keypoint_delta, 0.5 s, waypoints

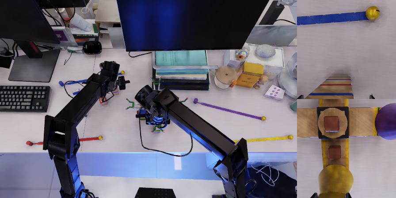R 17 806 287, -1 99 17, 100 0 1, 23. L -191 862 485, -7 87 49, 99 0 14, 55. Camera 945, -2 90 43, 100 3 0

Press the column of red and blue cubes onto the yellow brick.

R500500500514501501485501501 L499503502505501499496501498
